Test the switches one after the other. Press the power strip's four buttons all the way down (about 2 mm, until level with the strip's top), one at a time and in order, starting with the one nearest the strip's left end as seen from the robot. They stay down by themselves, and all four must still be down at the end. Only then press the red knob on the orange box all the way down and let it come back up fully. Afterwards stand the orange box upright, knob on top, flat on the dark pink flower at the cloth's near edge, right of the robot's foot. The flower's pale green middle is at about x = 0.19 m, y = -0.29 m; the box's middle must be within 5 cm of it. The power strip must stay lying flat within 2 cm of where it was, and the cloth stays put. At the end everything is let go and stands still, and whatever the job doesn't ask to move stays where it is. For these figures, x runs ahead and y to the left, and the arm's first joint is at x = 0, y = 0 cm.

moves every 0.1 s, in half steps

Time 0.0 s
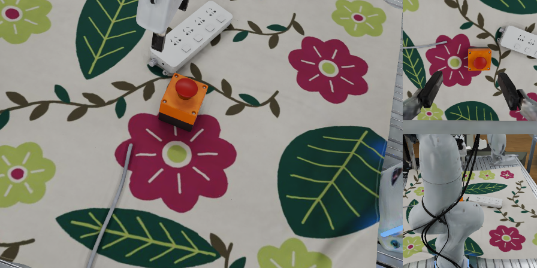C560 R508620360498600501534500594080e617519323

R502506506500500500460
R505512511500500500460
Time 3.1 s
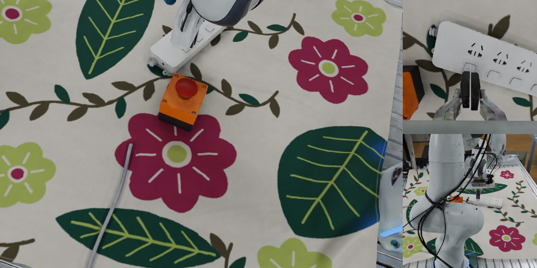C560 R523672399501600500534500594000e589532344

R494500502
R496500502
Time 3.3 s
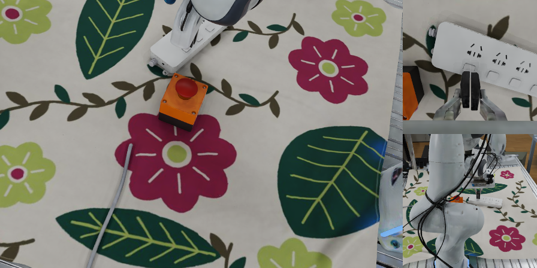C560 R522672400501600500534500594000e589532344

hold
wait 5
R498510501
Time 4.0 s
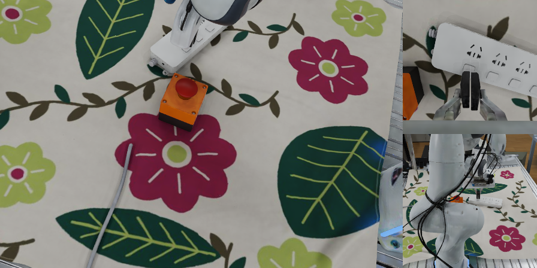C560 R522672400500600500533500594000e589532345

R499520503
R499528503
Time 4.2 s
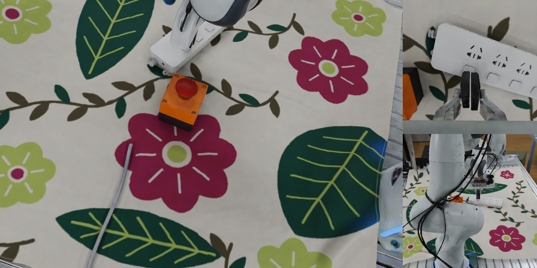C560 R522673400500600500533500594000e588533345

R499532503
R498530501
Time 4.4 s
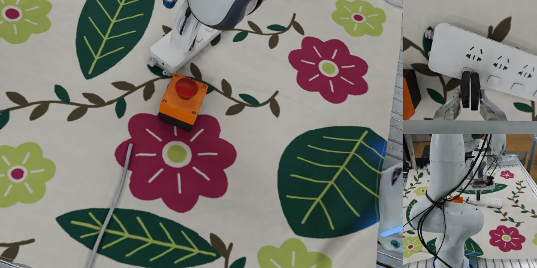C560 R522676400500600500533500594000e587534346

R498528501
R498518501
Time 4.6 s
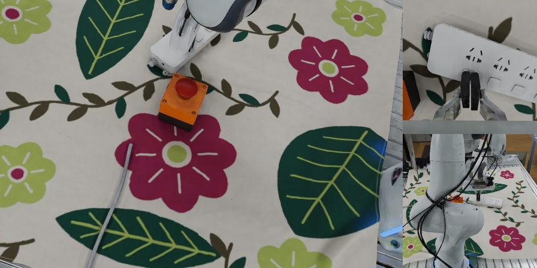C560 R522676400500600500533500594000e587534346

R500518500
R500518500
R500518500
R500518500
R500518500
R500518500
R502518499
R502518499
R502518499
R502518499
R502518499
R502518499
R500486500
R500456500
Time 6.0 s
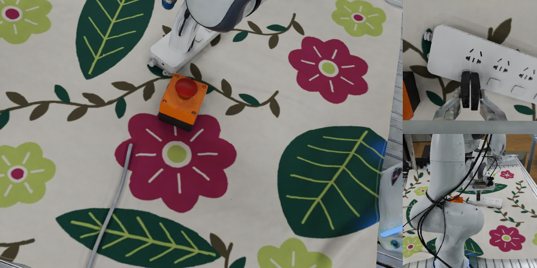C560 R522676401500600500533500594000e587534346

R503448503
R510442502
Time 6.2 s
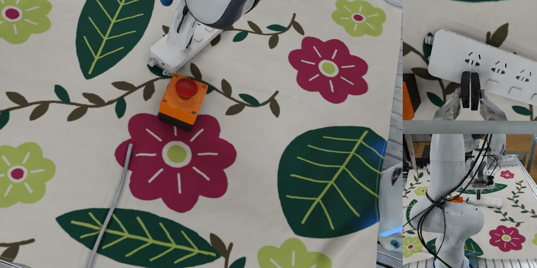C560 R520674401499600501533500594000e587534346

R527452512
R542466526
